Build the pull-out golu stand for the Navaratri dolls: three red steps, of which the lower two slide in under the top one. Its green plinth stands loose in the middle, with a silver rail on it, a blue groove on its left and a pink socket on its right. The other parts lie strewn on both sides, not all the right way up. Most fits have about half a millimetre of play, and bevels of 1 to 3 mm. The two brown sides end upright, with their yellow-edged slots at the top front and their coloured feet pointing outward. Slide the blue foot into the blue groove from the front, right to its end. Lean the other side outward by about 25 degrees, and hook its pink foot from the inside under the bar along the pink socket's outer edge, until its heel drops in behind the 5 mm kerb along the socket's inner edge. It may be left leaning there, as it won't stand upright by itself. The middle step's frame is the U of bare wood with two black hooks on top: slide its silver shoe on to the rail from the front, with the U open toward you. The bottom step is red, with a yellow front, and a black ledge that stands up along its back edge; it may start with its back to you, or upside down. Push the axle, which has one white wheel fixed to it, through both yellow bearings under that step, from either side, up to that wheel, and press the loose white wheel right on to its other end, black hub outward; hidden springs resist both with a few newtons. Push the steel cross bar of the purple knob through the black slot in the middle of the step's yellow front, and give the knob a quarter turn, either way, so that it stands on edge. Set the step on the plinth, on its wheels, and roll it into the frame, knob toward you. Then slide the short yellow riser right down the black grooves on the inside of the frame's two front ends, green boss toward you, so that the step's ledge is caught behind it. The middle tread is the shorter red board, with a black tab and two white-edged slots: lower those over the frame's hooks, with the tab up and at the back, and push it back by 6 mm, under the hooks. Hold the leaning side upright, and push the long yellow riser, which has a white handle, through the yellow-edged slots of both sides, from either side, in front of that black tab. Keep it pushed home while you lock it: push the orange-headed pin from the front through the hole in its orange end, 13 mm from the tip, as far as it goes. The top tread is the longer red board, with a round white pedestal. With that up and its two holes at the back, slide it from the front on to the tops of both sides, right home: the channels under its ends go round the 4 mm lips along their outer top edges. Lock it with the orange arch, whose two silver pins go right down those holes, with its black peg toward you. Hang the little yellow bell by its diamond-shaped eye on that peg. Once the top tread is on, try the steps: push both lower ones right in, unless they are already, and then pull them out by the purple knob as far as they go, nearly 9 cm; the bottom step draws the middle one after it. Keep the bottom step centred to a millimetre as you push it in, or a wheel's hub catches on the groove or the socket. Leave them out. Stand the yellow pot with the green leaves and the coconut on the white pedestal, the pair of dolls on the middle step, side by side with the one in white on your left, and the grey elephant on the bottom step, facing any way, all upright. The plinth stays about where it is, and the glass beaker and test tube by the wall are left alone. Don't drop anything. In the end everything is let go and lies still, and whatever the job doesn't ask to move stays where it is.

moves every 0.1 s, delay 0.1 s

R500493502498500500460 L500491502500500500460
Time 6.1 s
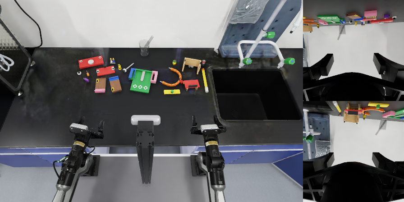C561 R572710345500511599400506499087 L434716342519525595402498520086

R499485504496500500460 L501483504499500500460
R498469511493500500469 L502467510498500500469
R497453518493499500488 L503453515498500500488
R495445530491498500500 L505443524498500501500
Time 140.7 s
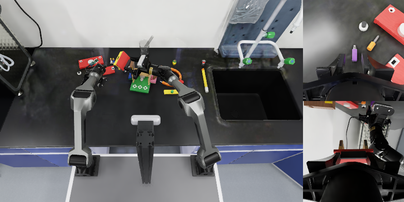C561 R472707425408508538463510408058 L401753432442576530548502588035

L497511508503500499500
L498507508503500499500
L498504507504500499500
L499502504502500499500
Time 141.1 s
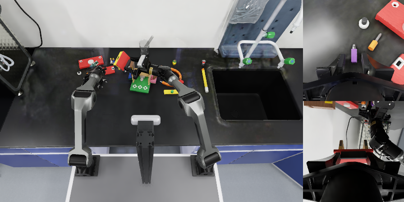C561 R472707425408508538463510408058 L399757433442576530548501588035

L500501501501499499500
L501501500500499499466
L501501500500499499466
L501500500501499499481
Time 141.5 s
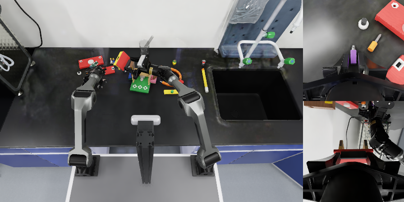C561 R472707425408508538463510408058 L399757433442576531548501588011

L501500500501499499490
L501500500501499499490
L501500500501499499490
L501491500
L501482500
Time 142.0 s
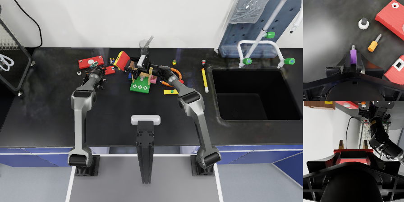C561 R472707425408508538463510408058 L399757433442576531548500588011

L500478500
L500474501
L500479502
L500485502
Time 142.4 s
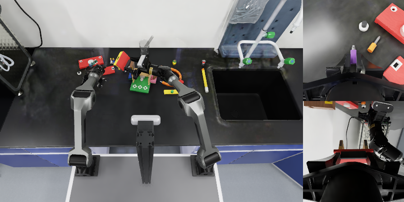C561 R472707425408508538463510408058 L399753433443576530547500588011

L500490501
L500492502
L500492502
L500492502
L500492502
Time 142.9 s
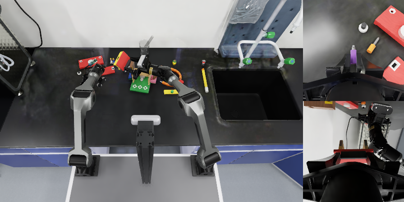C561 R472707425408508538463510408058 L399752433443576530547500588011

L500494501
L500497501
hold
hold
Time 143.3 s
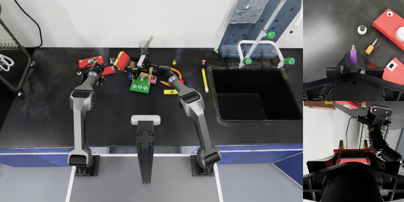C561 R472707425408508538463510408058 L399750433443576531547499588011

hold
L502503497500498497490
L503504495500496495490
L507502493502492490490
L510499492505490487490
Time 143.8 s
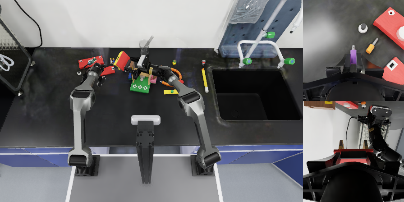C561 R472707425408508538463510408058 L400751432445578529544498590011

L513496493507487484490
L515496493507486482490
L517497493507485481490
L518498493507485480490
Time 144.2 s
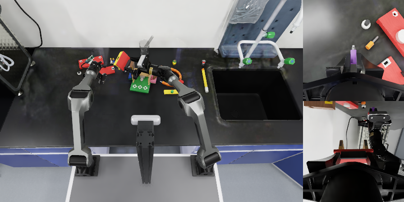C561 R472707425408508538463510408058 L404748430455585528529484594011

L519497494507484480490
L520496495507484479490
L522495496507484479490
L523494497507485478490
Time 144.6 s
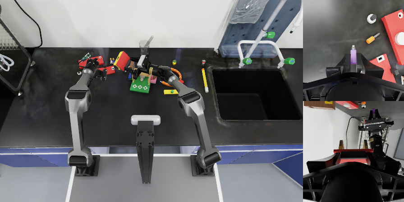C561 R472707425408508538463510408058 L409745428468591527508474596011

L523493498506485478490
L524492499506484478490
L524490500506484477490
L525488502507484477490
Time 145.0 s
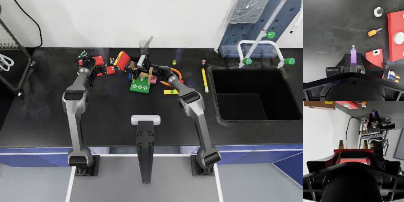C561 R472707425408508538463510408058 L415741427482594528486470594011

L526486503507484476490
L526485503507484476490
L526484504507484476490
L527483505507484475490
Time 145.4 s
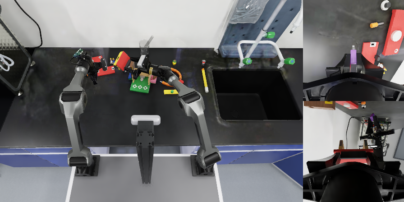C561 R472707425408508538463510408058 L420735426497595531465470588011

L527481507507484475490
L527479509507484474490
L526476510507484474490
L525474511507485474490
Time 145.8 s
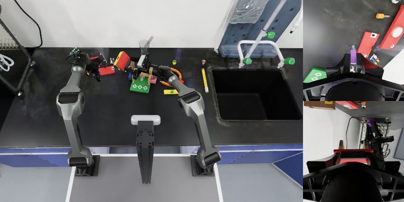C561 R472707425408508538463510408058 L426728427512592536445475580011

L525473511507485473490
L525471511507485472490
L525470511506484472490
L525468512506484471490
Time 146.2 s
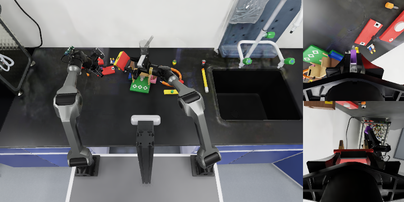C561 R472707425408508538463510408058 L432720428526587542430487570011

L524466512506484471490
L523465512506485471490
L521464513505485470490
L520462513505485470490
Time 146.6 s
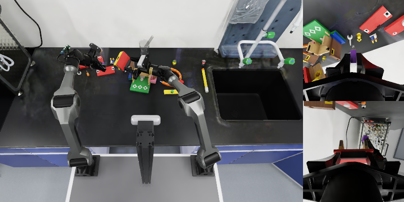C561 R472707425408508538463510408058 L437710428539578549420502560011

L520462513504486469490
L519460512504486468490
L519461512504486468490
L518461511503487468490
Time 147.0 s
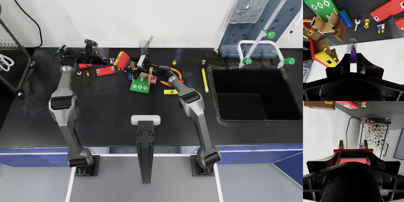C561 R472707425408508538463510408058 L441700429551566555416523550011

L517462512502487468490
L516464511501488468490
L517470510500490470490
L519474509500493473490
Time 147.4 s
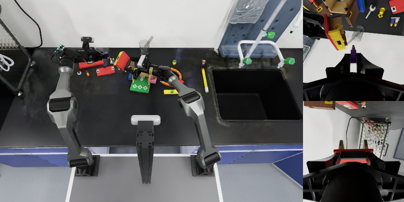C561 R472707425408508538463510408058 L446691429560553560420543542011

L518484509500494478490
L515492509499495483490
L514497509499495486490
L513496508500496488490
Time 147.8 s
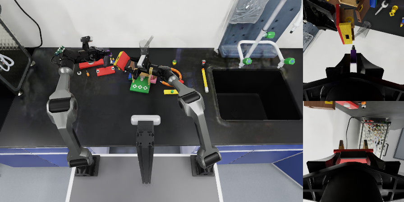C561 R472707425408508538463510408058 L448690429563548561423551539011

L512497508501496489490
L511497508501496489490
L512498508502497490490
L512498508502497490490
